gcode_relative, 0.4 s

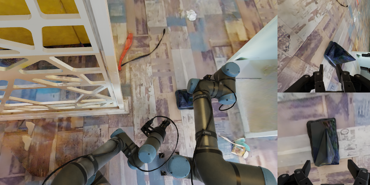R 423 -479 135, -3 2 -100, -99 11 3, 88. L 252 -216 124, 59 -48 -65, 43 -49 76, 34. Camera 103 -1 1144, 32 -6 -95, -7 -100 4

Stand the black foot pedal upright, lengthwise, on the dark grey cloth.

T1 G91 G1 X-0.5 Y0.2 Z20.6
T2 G91 G1 X0.0 Y0.0 Z0.0 A0.0 B0.0 C0.0 S34.7
